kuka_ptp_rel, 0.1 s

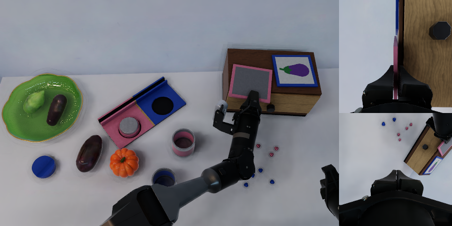R joints -8 38 -28 0 45 61, 193 -327 196, 66 -11 -74, 71 41 57, 0. L joints -60 157 -130 -66 -48 -35, 460 -217 135, 95 -31 0, 0 0 -100, 5. Camera 3 2 855, 49 1 -87, -1 -100 -2

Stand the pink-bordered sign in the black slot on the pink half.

L: PTP_REL {A1 0.00, A2 -0.48, A3 0.13, A4 -0.31, A5 0.12, A6 0.48}
L: GRIP(0.0)
